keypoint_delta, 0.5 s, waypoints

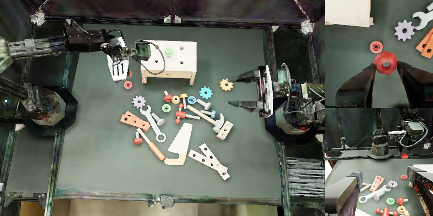R 208 752 306, -100 -2 2, 2 -3 100, 60. L -125 891 434, 19 98 1, 11 -1 -99, 30. Camera 1050, 1 95 32, 100 -1 0

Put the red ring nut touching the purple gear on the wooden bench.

R500500500500500495500500504 L570480608502499542500498481
